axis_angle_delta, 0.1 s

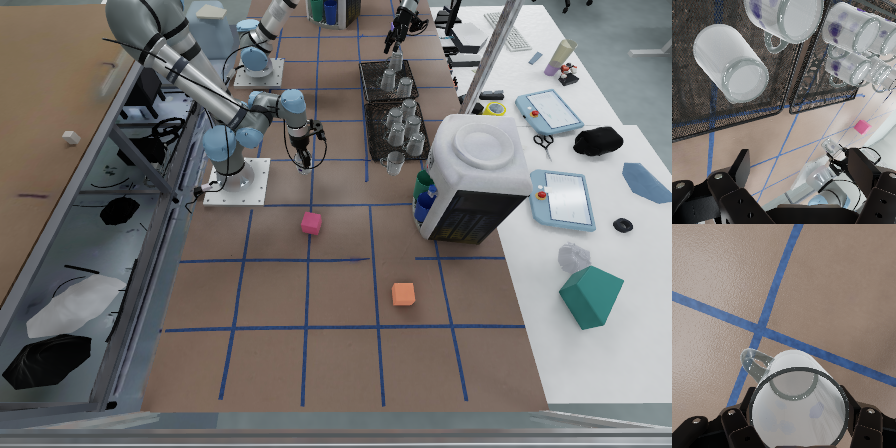R 277 -304 56, -1 0 -100, 38 -93 0, 73. L 669 231 192, -36 -64 -67, 31 -77 56, 87. Camera 432 -1123 1004, -2 48 -88, 100 0 -2

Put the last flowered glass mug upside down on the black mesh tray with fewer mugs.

right position: 0.1 0.0 2.4; rotation: -0.70 -0.70 0.15 0.2; gripper: 3.3
left position: -0.2 0.0 1.5; rotation: -0.96 0.16 -0.21 17.1; gripper: 8.8
